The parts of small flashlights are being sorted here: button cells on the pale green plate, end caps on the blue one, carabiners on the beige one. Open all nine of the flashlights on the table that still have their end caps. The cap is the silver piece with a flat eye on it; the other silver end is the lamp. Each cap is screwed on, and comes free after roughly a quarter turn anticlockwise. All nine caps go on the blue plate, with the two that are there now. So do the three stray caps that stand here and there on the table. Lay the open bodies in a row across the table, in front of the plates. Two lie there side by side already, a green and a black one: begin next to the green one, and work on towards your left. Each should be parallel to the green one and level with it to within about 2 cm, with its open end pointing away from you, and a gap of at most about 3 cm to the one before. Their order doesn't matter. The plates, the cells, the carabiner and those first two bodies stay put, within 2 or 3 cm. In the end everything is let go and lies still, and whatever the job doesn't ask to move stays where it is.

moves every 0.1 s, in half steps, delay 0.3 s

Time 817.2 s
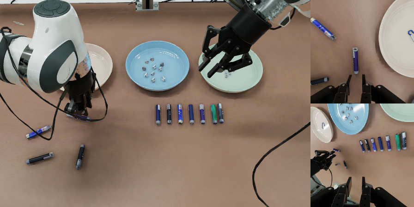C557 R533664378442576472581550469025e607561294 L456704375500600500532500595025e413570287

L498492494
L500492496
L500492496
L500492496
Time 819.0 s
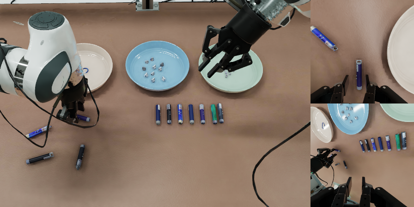C557 R533664378442576472581550469025e607561294 L449711374497600501530500595039e414571288

L512518508496500492500
L514514508496502492500
L514514508498502492500
L516514507498502492500
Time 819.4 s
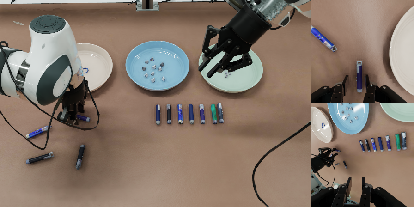C557 R533664378442576472581550469025e607561294 L449712374497600501530500595039e414572289

L516514507496502492500
L514514504496502492500
L514514504496502492500
L514514504496500492500
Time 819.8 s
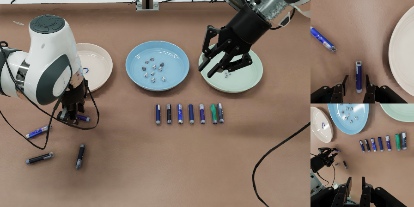C557 R533664378442576472581550469025e607561294 L449712374497600501530500595039e414572289

L514514504496500492500
L514514506496500492500
L514514506496502492500
L514514506496502492500
L514514504496502492500
L514514504496500492500
L514514504496500492500
L514514506496500492500
L514514506496500494500
L514514506496500494500
L514514504496500494500
L514514504496500494500
L514514504496500494500
L514514504496500494500
L514514504496500494500
L512514506496502494500
L510510510
L506506510
L506502508
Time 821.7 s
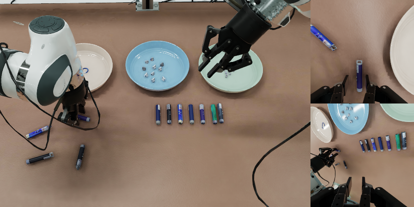C557 R533664378442576472581550469025e607561294 L450713374498600500530500595039e414572289

L506500506
L508500504
L506500504
L504500504500500498460
